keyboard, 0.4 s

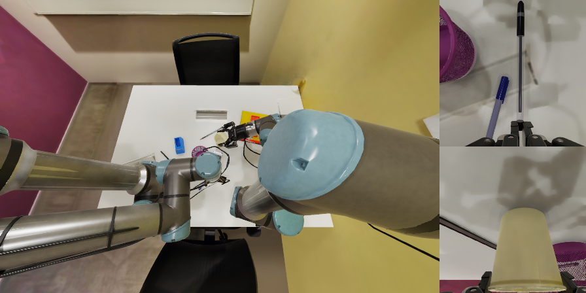R -3 691 305, -86 50 -6, 7 0 -100, 73. L -34 688 87, 0 100 0, 94 0 -33, 8. Camera 764, 0 94 35, 100 0 0

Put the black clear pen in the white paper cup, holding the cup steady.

R> x1 L> a1 r20 x8
